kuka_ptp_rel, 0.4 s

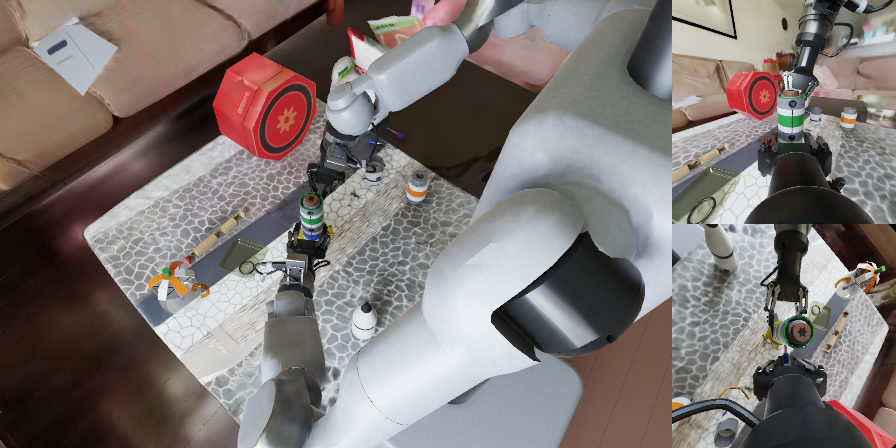R joints 5 56 -71 85 -6 -21 -46, 490 -61 124, 19 19 -96, 82 52 26, 12. L joints 37 -55 44 -68 -39 -26 14, 462 -16 104, 50 -83 -26, -86 -51 0, 56. Camera 28 449 992, 36 -46 -82, -79 -62 0

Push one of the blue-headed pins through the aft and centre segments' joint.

R: PTP_REL {A1 0.04, A2 0.63, A3 -0.11, A4 0.21, A5 -0.29, A6 -1.73, A7 -0.29}
R: GRIP(0.0)
L: GRIP(14.7)
